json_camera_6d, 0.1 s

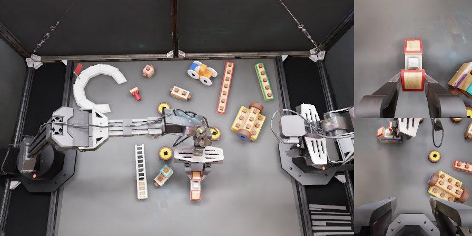R 292 68 697, -43 30 85, -4 -95 31, 51. L 64 188 828, 1 73 68, -100 -2 3, 31. Camera 925, -1 -31 -95
{"right": {"position": [0.292, 0.068, 0.697], "rotation": [-0.903, -0.104, -0.417, -0.036, -0.949, 0.313], "gripper": 0.051}, "left": {"position": [0.064, 0.188, 0.828], "rotation": [-0.037, 0.684, -0.728, -0.999, -0.017, 0.035], "gripper": 0.031}}

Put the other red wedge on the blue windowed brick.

{"right": {"position": [0.292, 0.068, 0.697], "rotation": [-0.902, -0.105, -0.418, -0.034, -0.949, 0.312], "gripper": 0.052}, "left": {"position": [0.065, 0.182, 0.834], "rotation": [-0.014, 0.676, -0.736, -1.000, 0.000, 0.019], "gripper": 0.000}}
